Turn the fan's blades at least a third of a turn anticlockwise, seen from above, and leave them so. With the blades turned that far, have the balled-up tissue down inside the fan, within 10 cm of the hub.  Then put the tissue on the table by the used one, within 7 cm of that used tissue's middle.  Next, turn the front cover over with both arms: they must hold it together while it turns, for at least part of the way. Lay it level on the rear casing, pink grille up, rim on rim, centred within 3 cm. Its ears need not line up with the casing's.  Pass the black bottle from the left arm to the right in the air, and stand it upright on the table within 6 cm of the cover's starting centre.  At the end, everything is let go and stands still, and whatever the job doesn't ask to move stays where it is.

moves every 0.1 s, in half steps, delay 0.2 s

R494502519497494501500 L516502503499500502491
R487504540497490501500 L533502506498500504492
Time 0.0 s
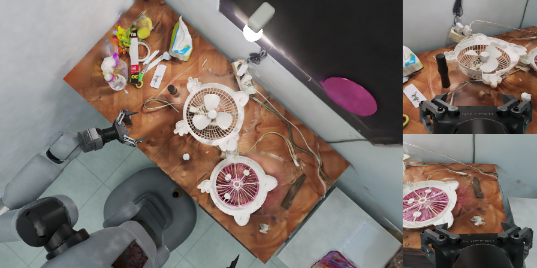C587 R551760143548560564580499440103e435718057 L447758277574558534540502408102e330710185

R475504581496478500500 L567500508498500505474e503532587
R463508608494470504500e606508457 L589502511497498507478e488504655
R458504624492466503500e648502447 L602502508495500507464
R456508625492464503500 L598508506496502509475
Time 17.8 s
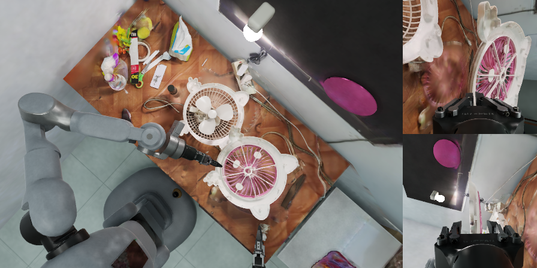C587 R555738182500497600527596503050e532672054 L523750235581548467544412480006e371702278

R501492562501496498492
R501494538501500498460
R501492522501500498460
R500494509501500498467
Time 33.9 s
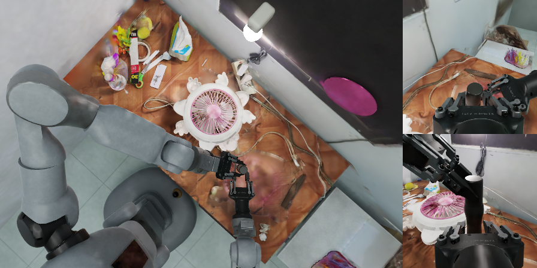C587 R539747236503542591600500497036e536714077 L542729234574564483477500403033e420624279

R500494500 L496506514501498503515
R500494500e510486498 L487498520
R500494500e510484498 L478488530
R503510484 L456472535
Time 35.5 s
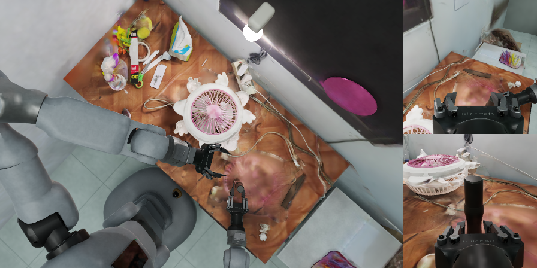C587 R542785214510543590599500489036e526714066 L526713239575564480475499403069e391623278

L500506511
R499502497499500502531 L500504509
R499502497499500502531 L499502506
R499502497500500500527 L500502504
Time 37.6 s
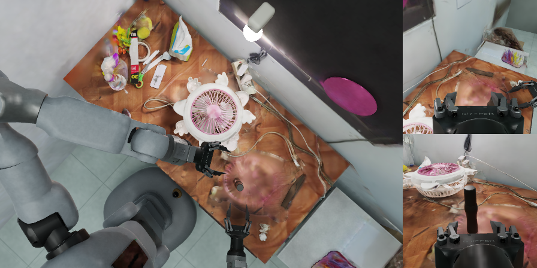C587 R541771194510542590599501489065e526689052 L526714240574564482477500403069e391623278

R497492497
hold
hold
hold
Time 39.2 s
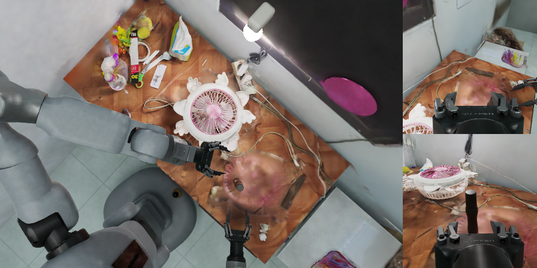C587 R540768192510542590599501489065e526684051 L526714240574565482477500403069e391623278

done
